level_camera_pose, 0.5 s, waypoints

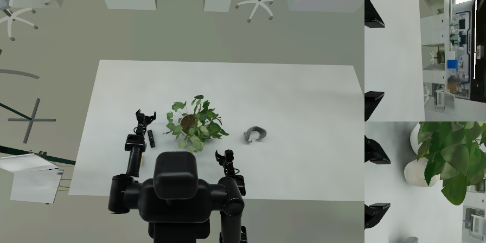R 292 1266 232, -4 62 78, 100 -2 7, 74. L -249 1223 533, 15 27 95, 99 1 -15, 107. Camera 1403, 0 94 34, 100 0 0
R573817308496562578600498507074 L438806383515527595599501485107

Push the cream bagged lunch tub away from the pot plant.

R553835322517567573597501476060
